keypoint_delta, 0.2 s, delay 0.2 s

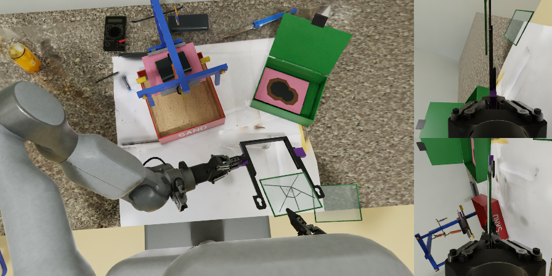R 207 881 27, -54 27 79, -16 90 -41, 3. L 108 942 171, 89 31 32, -16 90 -41, 11. Camera 1044, 0 97 24, 100 0 0

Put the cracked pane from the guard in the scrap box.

R502492502498503498500495501 L500500500502490504498510495
